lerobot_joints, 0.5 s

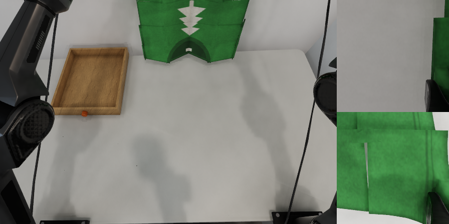R joints 16 123 -159 -9 58 -80, 558 -192 491, 96 7 -29, 29 -3 96, 12. L joints -25 120 -136 19 24 72, 583 63 486, 96 -26 -7, -7 1 -100, 12. Camera 17 6 621, 49 2 -87, -3 -100 -4
{"right_j1.pos": 15.6, "right_j2.pos": 123.2, "right_j3.pos": -159.0, "right_j4.pos": -8.9, "right_j5.pos": 58.1, "right_j6.pos": -79.7, "right_grip.pos": 12, "left_j1.pos": -25.2, "left_j2.pos": 120.0, "left_j3.pos": -136.2, "left_j4.pos": 18.8, "left_j5.pos": 24.3, "left_j6.pos": 72.1, "left_grip.pos": 12}

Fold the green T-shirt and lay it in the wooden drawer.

{"right_j1.pos": 15.6, "right_j2.pos": 124.1, "right_j3.pos": -160.5, "right_j4.pos": -8.4, "right_j5.pos": 59.5, "right_j6.pos": -80.0, "right_grip.pos": 0, "left_j1.pos": -25.2, "left_j2.pos": 120.2, "left_j3.pos": -136.5, "left_j4.pos": 17.8, "left_j5.pos": 25.2, "left_j6.pos": 72.7, "left_grip.pos": 0}
